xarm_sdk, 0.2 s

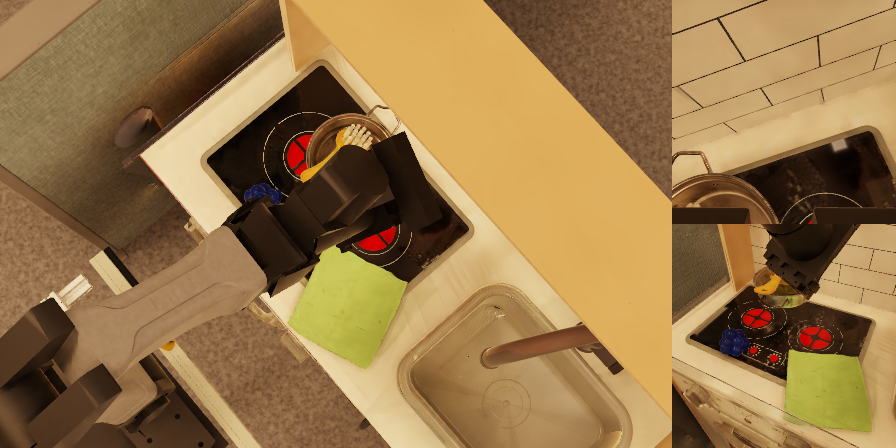R 336 -8 139, 68 -6 -73, -28 -94 -19, 4. Camera 162 -168 1344, 10 13 -99, 75 -66 -1
arm.set_servo_cartesian([335.8, -7.8, 139.0, -165.7, -41.0, -26.1])
arm.set_gripper_position(42)

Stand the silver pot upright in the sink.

arm.set_servo_cartesian([335.4, -7.8, 140.0, -165.4, -40.9, -26.4])
arm.set_gripper_position(10)
